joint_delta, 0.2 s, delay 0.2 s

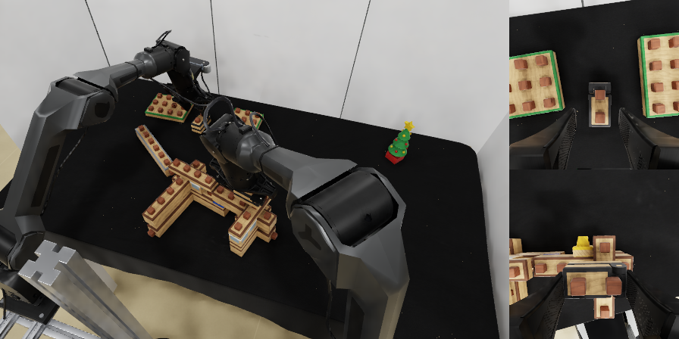R joints 54 106 -76 -17 61 75, 267 -44 143, 24 -7 -97, -24 -97 1, 63. L joints -12 138 -121 2 59 -6, 543 215 74, 27 -2 -96, -9 -100 0, 48. Camera -133 -193 736, 60 20 -77, 32 -95 0

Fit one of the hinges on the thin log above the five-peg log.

R502504507498485505460 L499501499501500499499
